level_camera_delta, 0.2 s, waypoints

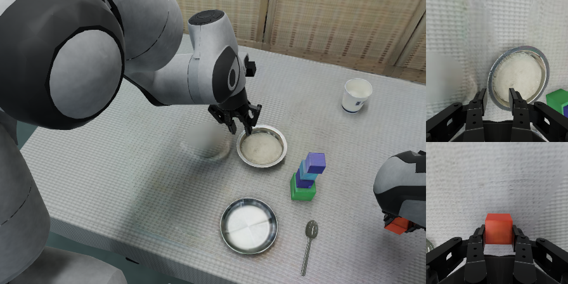R 417 725 265, 0 100 -1, 89 0 -45, 33. L 76 720 513, 26 96 -9, 91 -28 -30, 32. Camera 812, 1 84 55, 100 -1 0

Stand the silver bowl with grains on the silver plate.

R503499501500501500467 L498509503501501497501
